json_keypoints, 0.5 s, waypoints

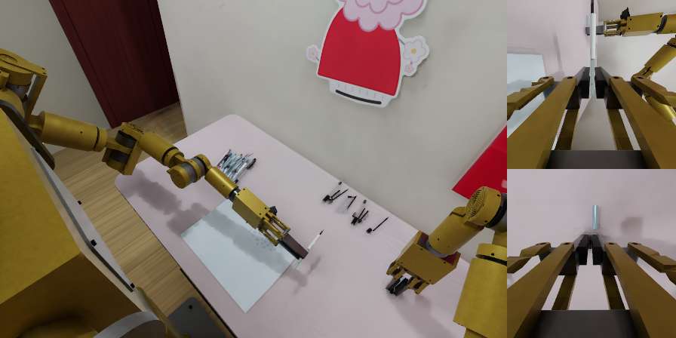R 520 -412 21, -1 0 -100, 11 -99 0, 6. L 380 -192 87, 11 -96 -25, 2 -24 97, 8. Camera 71 -339 764, 46 49 -74, 73 -69 0
{"right": {"points": [520.2, -412.0, 141.0, 518.1, -399.0, 21.0, 521.0, -425.3, 21.0]}, "left": {"points": [367.0, -76.5, 116.7, 380.2, -195.5, 100.8, 379.6, -188.7, 73.8]}}

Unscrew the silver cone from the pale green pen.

{"right": {"points": [521.0, -413.3, 137.4, 518.8, -402.7, 17.4, 521.1, -422.6, 17.3]}, "left": {"points": [366.6, -76.1, 117.0, 380.8, -193.9, 96.9, 380.2, -189.0, 77.5]}}
